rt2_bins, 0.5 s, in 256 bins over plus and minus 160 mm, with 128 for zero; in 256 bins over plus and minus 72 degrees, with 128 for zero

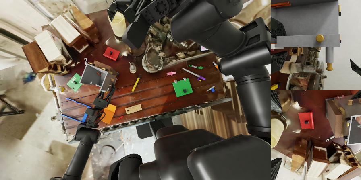R 560 142 308, 31 53 -79, 57 57 60, 95. L 376 287 120, 80 -57 -16, -58 -81 -1, 26. Camera 288 136 700, 1 1 -100, -25 -97 -1

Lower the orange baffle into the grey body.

0 128 128 128 128 128 128 0 116 137 130 128 127 128 107
